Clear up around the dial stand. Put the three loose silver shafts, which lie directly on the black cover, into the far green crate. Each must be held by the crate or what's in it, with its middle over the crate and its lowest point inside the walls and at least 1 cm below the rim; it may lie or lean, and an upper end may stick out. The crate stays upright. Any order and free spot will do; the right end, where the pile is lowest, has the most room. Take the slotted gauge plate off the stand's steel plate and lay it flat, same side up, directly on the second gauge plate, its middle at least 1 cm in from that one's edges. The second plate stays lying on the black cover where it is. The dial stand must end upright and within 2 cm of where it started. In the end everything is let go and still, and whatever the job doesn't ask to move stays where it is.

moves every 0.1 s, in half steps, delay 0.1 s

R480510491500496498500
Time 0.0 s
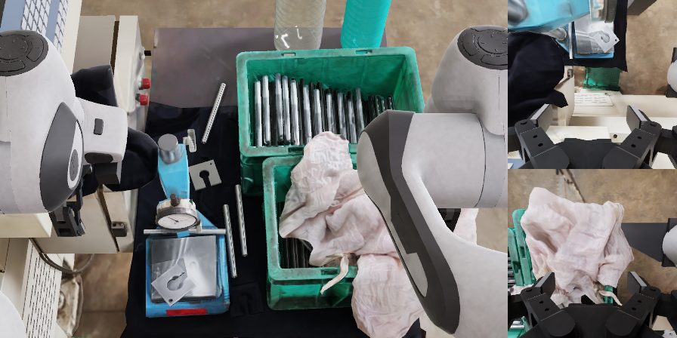C562 R559732357500600497501497400085e558645240 L442732358500600499500499400085e444645240

R462520482499492496500
R445528475501492496500
R447528472504492497500
R447530472502490498487
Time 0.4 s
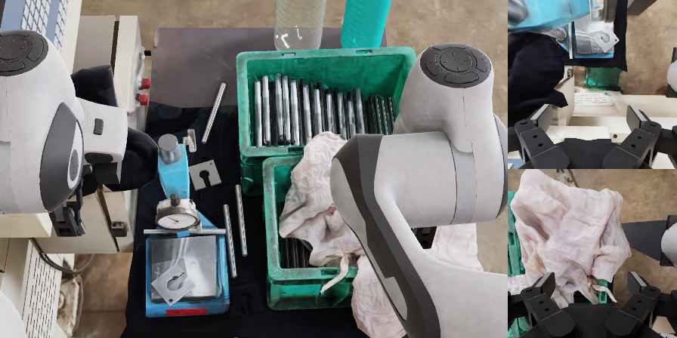C562 R551736353503600497506497400085e558646238 L442732358500600499500499400085e444645240

R445530473501490496487
R443530477501492496473
R445528475501492496482
R447528474501490496465
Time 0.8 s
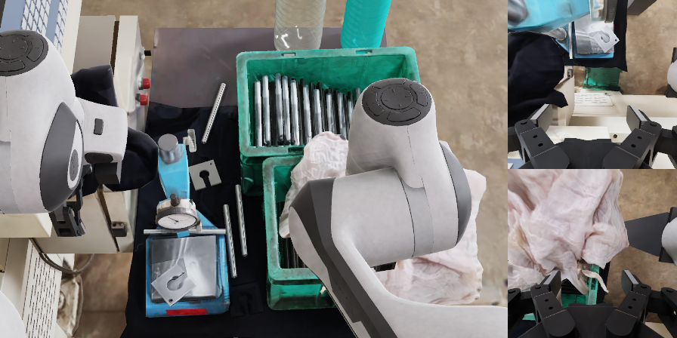C562 R540743347506600498514497401067e560648235 L442732358500600499500499400085e444645240

R445528475501490496474
R443530475501492496466
R445532475501492496475
R445532477501490496467
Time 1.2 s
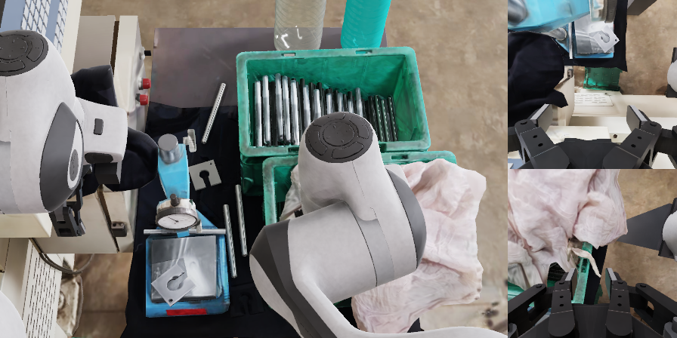C562 R528748341510600499521497402030e562648235 L442732358500600499500499400085e444645240

R445532477502490498476
R445534477502490498484
R446538479499490496493
R448542480501490496500
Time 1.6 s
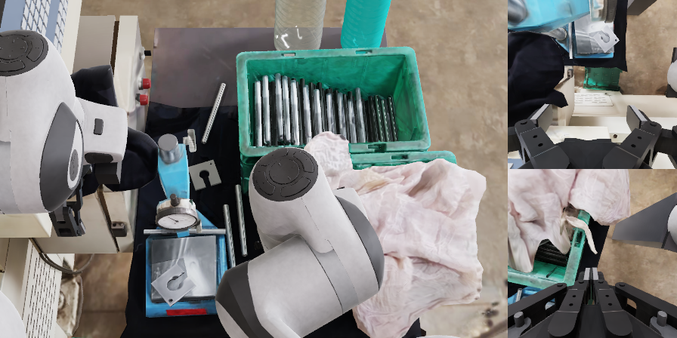C562 R517755336513599501529497404001e562646238 L442732358500600499500499400085e444645240

R449542484502490498500
R453546488504490497500
R456552491504490497499
R460558503504490499499
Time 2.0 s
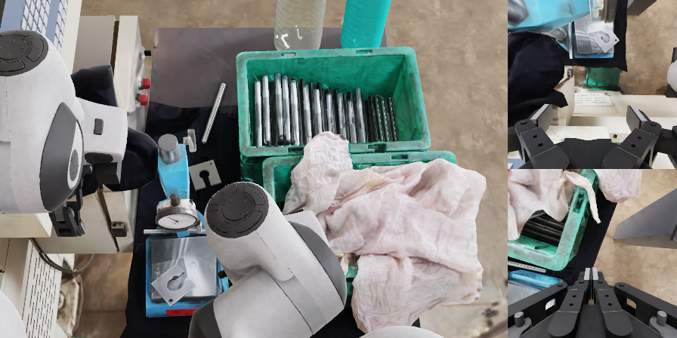C562 R507764333515599504537498407001e558643247 L442732358500600499500499400085e444645240

R465560510504490499499
R473560519504490497499
R473560523504490497499
R483534517
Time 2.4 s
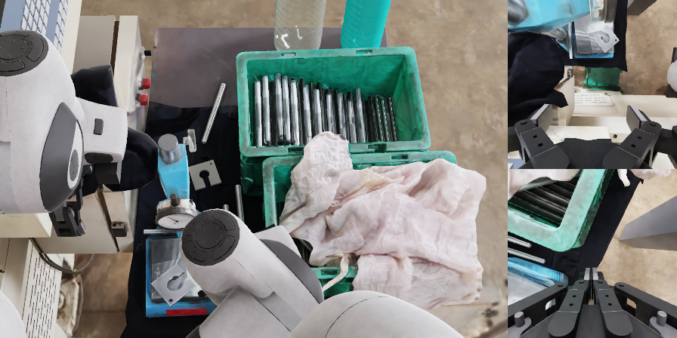C562 R500777334516598508544500410001e550639261 L442732358500600499500499400085e444645240

R489528516502496500499
R489528518504494499499
R485540519502494500499
R492526513
